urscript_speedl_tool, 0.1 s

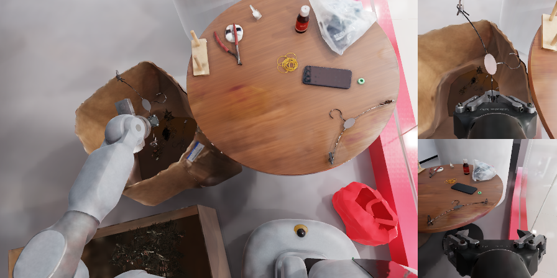R 548 854 111, -19 60 78, 97 -1 25, 102. L -363 942 349, -10 89 44, 96 -3 27, 3. Camera 1040, -16 95 27, 99 16 0

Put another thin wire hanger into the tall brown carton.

speedl(in_tool([0.000, 0.000, 0.000, 0.00, 0.00, 0.00]), a=5) # right
rq_move(0) # right
speedl(in_tool([0.053, -0.192, 0.094, -0.02, 0.03, 0.09]), a=5) # left
rq_move(255) # left
